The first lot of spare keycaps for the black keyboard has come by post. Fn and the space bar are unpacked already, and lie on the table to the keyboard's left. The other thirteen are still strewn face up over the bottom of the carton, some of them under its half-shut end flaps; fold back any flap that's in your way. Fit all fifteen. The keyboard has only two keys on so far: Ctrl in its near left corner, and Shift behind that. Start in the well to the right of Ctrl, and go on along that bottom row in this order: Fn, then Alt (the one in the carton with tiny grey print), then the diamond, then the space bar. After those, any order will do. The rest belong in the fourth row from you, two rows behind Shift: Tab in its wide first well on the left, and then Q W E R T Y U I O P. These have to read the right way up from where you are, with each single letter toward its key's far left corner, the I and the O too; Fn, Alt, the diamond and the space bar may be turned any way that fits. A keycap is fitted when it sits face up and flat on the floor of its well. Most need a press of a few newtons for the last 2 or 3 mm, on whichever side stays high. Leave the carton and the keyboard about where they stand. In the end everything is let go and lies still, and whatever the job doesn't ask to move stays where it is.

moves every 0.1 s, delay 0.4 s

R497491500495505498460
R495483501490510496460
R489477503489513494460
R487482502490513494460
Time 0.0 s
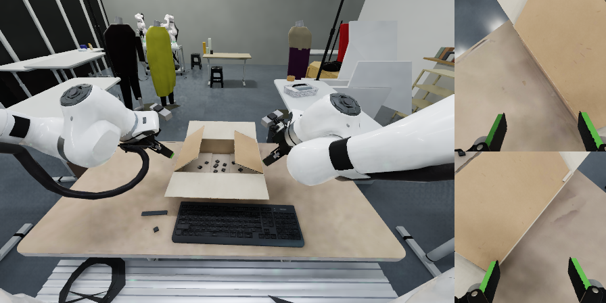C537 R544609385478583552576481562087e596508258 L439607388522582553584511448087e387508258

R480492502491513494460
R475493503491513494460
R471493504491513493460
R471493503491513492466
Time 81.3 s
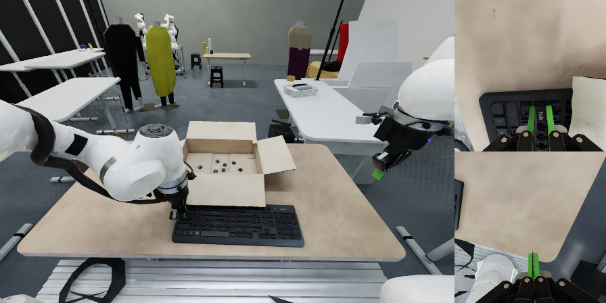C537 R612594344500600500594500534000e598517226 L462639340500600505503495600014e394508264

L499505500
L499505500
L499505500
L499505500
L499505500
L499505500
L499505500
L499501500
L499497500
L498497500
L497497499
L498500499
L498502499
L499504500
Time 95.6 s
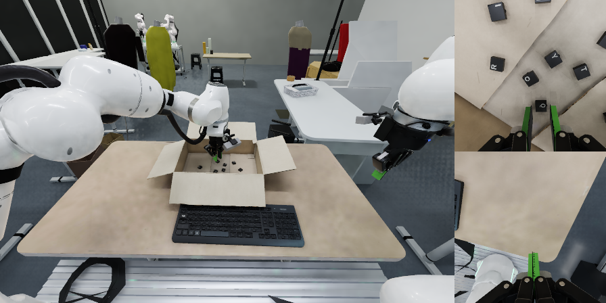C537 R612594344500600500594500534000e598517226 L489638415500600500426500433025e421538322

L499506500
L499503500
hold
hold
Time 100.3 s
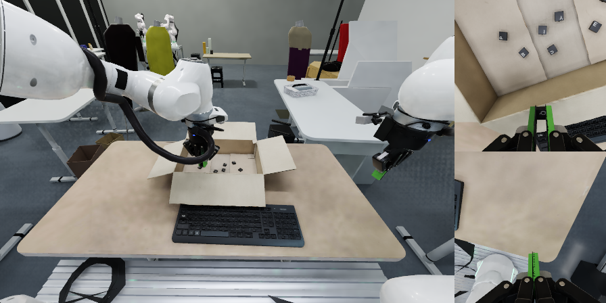C537 R612594344500600500594500534000e598517226 L477611374500600502595501470014e405511285

L497505485501482499490
L499507486501481499490
L498508488500481499490
L498508488500482499490
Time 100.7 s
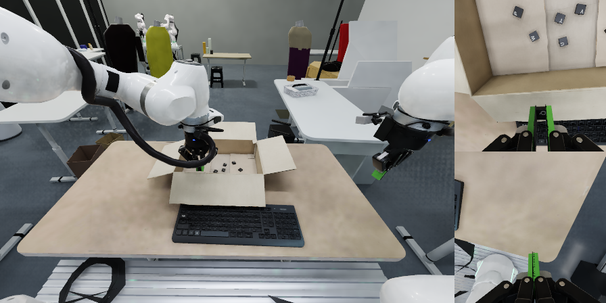C537 R612594344500600500594500534000e598517226 L476612368500600503600500497014e402510280

L498508488500482499490
L498508488501482499490
L497509487501482499490
L497508488501481499490
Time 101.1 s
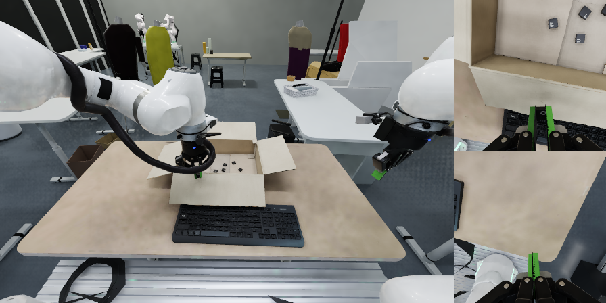C537 R612594344500600500594500534000e598517226 L474615363500600503597499526014e399509276

L497508488500481499490
L498508488500482499490
L498508488500482499490
L498508487501482499490
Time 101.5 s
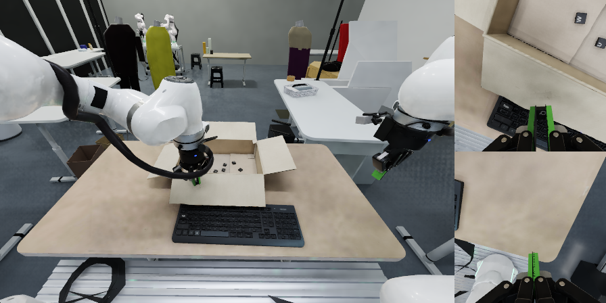C537 R612594344500600500594500534000e598517226 L473618358500600504586498551014e397509273

L497508488501482499490
L497508488501481499490
L497508488500481499490
L498508488500482499490
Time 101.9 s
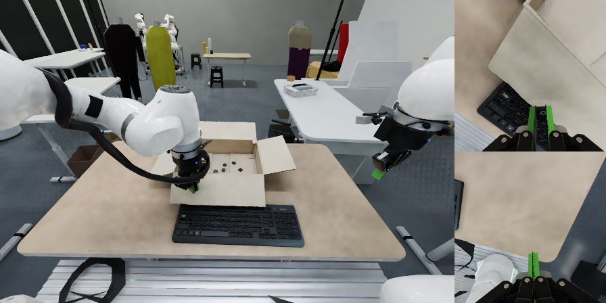C537 R612594344500600500594500534000e598517226 L472622353500600504568497573014e396508270

L498508488500482499490
L498508488501482499490
L498508487501482499490
L498508487501481498490
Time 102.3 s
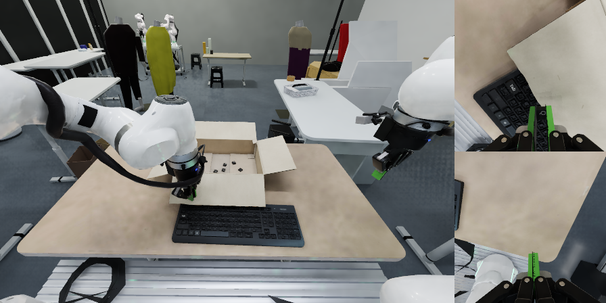C537 R612594344500600500594500534000e598517226 L470625347500600504545496589014e394508267

L498512492500487499490
L499513496500494499490
L501513499500496500490
L501510499500497500490
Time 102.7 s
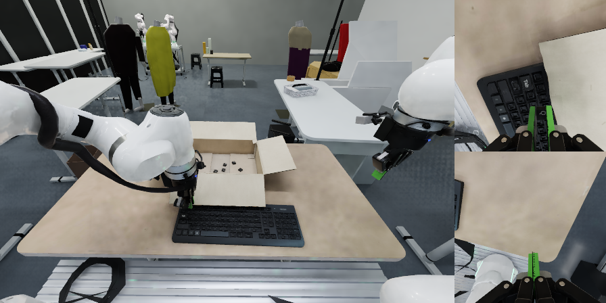C537 R612594344500600500594500534000e598517226 L469629342500600505518495598014e394508264

L501508499500498500490
L500507500501498499490
L500507499501497500490
L500507499
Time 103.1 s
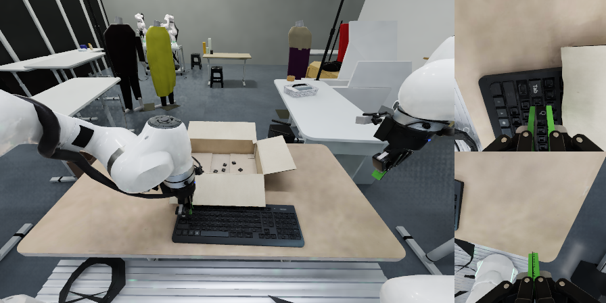C537 R612594344500600500594500534000e598517226 L468634340500600505508495600014e394508264

L501506500500498500490
L501504501
L501502501
hold
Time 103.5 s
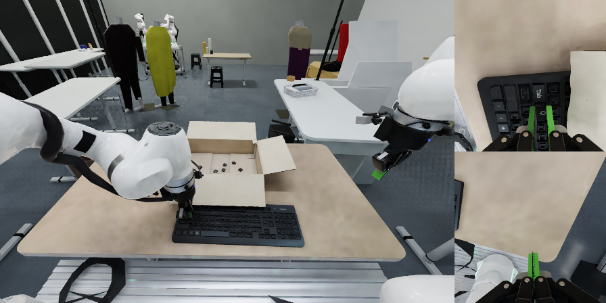C537 R612594344500600500594500534000e598517226 L468637339500600505504495600014e395508265

hold
L502500500
L503501500
L502502501
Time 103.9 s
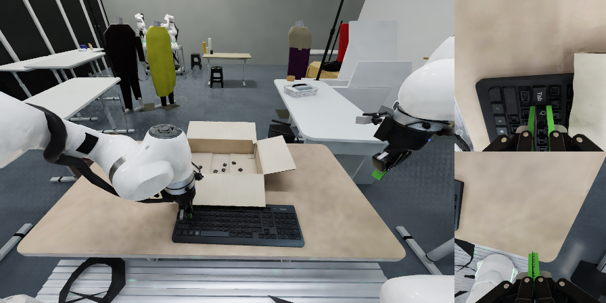C537 R612594344500600500594500534000e598517226 L468638339500600505503495600014e396508266

L501504501
L500504501
L501505500
L500503500
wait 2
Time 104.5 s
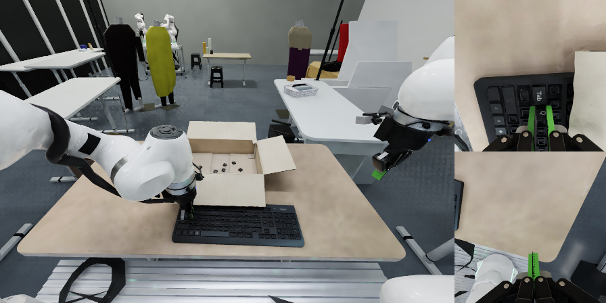C537 R612594344500600500594500534000e598517226 L468639339500600505502495600014e397508267

hold
L500498501500500500514
L500497501500500500508
L500494500500500500508
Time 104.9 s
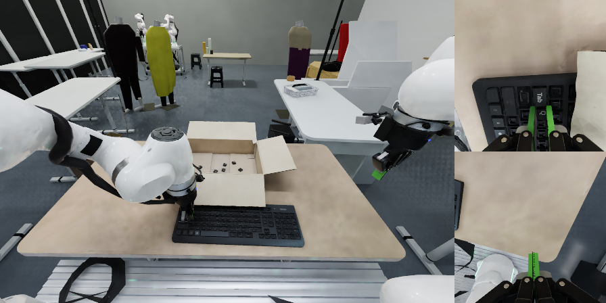C537 R612594344500600500594500534000e598517226 L468640339500600505503495600014e397508268

L499493499
L499495499
L500498499
hold
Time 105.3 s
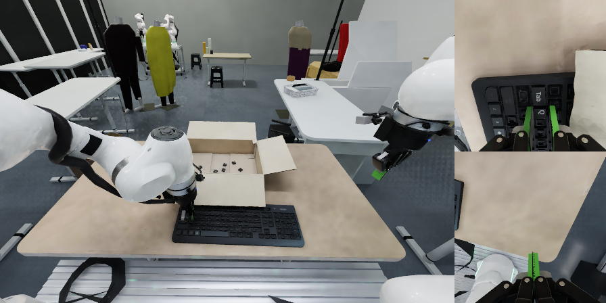C537 R612594344500600500594500534000e598517226 L469640340500600505502495600022e397508267

hold
L500500499499500500478
L500500499500500500478
L500503500500500500481
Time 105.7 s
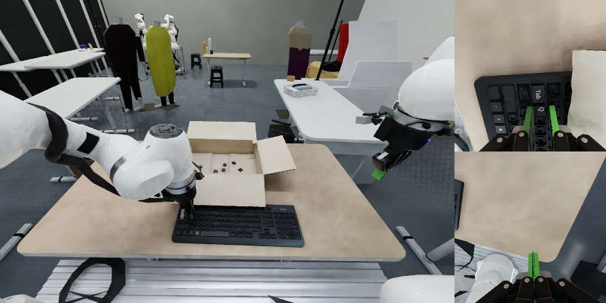C537 R612594344500600500594500534000e598517226 L468638340500600506502494600022e396508266

L499506500500500500492
L500507501
L500507501
L499504501
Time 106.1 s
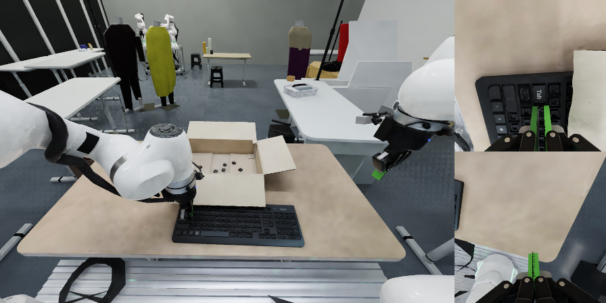C537 R612594344500600500594500534000e598517226 L468638339500600505502495600004e396508266

L499503501
L499503501
L499503501
L499503501
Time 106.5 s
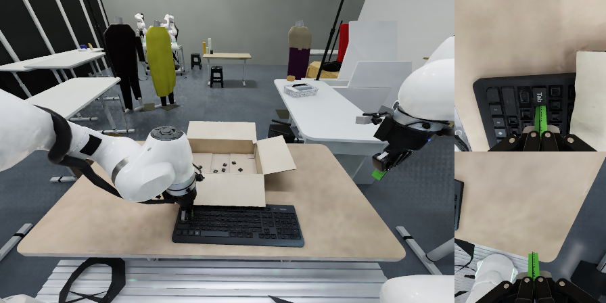C537 R612594344500600500594500534000e598517226 L468640339500600505503495600000e397508267

L499503501
L499503501
L499503501
L499504501
L499504501
L499504501
L499504501
L499504501
L499504501
L499504501
L499504501
L499504501
L499504501
L500483507500504500525
L501463514500508501525
L501457523499513501522
L501469526499517501512
L502482530499517501500
L502480530499517502500
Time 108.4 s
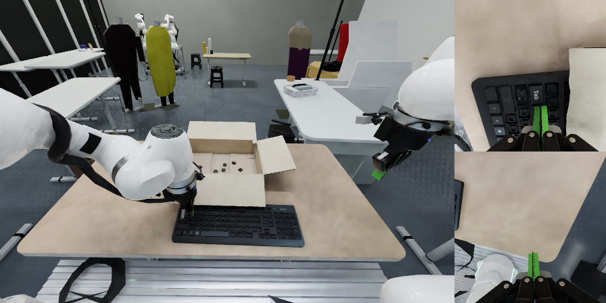C537 R612594344500600500594500534000e598517226 L469636341501600505507495600008e397508267

L503475529499517502500
L502477530499517501500
L502482531499517501500
L503483531499517501500
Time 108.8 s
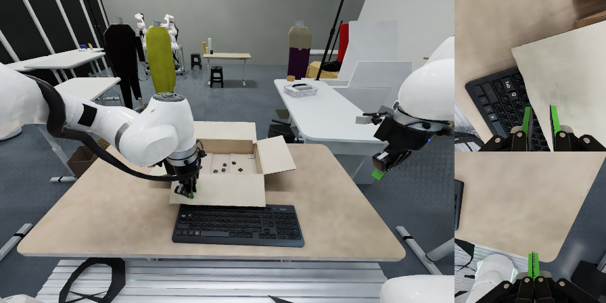C537 R612594344500600500594500534000e598517226 L470623352501600504531496595025e396508268

L502490518499510501500
L502495521499510501500
L502498527499515501500
L502498525499509500500
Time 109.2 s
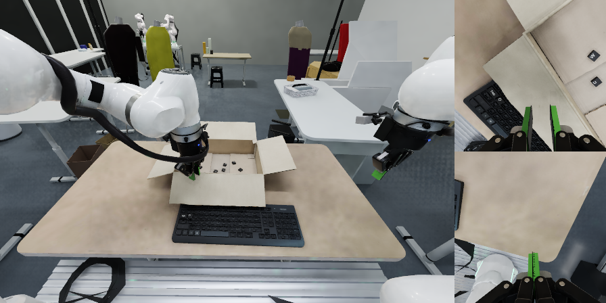C537 R612594344500600500594500534000e598517226 L472614365500600503555497583025e398509275

L501502524499510501500
L504503525500516500500
L504513531499517500500
L501524526498517501500
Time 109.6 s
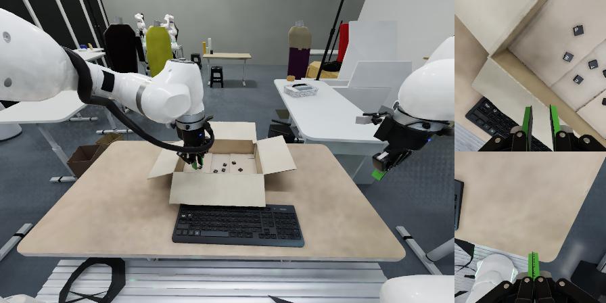C537 R612594344500600500594500534000e598517226 L473611375500600502569498573025e402511282

L502530517499517501500
L502527514501515500500
L500520510500510500500
L500517507500505500500
